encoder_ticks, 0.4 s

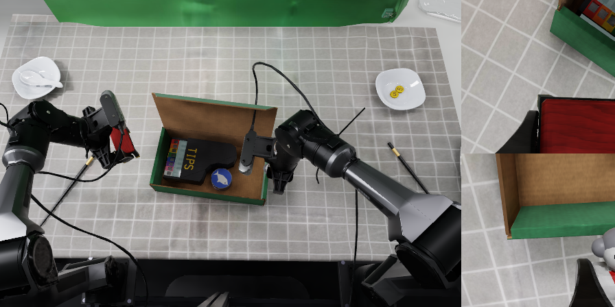R joints 40 94 -68 2 66 -41, 234 -86 106, 0 6 -100, 99 -17 -1, 30. L joints 11 83 -57 -28 63 88, 289 268 124, 19 -37 -91, -90 -44 -1, 76. Camera 2 2 856, 34 2 -94, 2 -100 -2
2501,3117,1269,2074,2794,1585,30,2172,2996,1403,1733,2768,3052,76

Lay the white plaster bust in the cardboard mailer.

2559,3164,1214,2058,2798,1639,19,2172,2996,1403,1733,2768,3052,64
